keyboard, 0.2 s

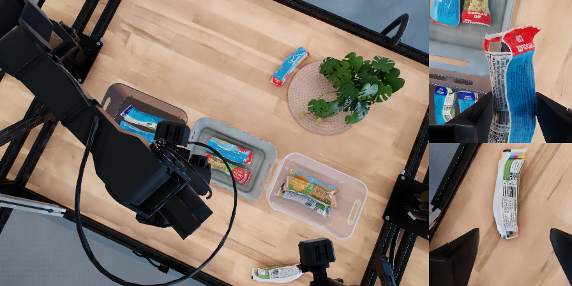R 188 594 -230, -22 97 -12, -12 9 99, 58. L -92 576 -4, 0 100 -1, -20 -1 -98, 33. Camera 697, 0 99 10, 100 0 0

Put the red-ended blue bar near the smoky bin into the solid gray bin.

L> d27 r1 w6 e2 x33
